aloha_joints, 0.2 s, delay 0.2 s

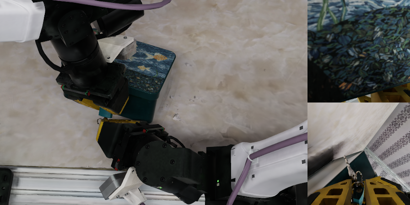R joints 89 88 17 45 33 -113, 101 33 83, 56 74 -37, -32 61 72, 12. L joints -55 94 67 -62 18 -34, 129 40 98, -23 -19 -95, -31 -92 26, 23. Camera -104 -49 709, 37 1 -93, 4 -100 0
[-0.951, 1.643, 1.178, -1.082, 0.316, -0.593, 0.25, 1.556, 1.543, 0.299, 0.779, 0.570, -1.967, 0.13]

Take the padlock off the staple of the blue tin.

[-0.946, 1.777, 1.364, -1.297, 0.326, -0.635, 0.00, 1.515, 1.416, 0.316, 0.642, 0.479, -1.874, 0.00]
